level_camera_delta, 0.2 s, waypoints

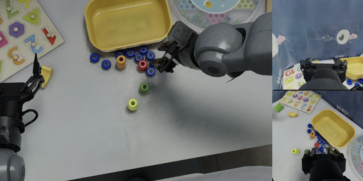R 54 965 270, -36 91 20, 50 0 87, 41. L -285 868 243, -4 28 96, 100 1 3, 89. Camera 1080, 0 98 18, 100 0 0

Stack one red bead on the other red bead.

R507485504501500501499
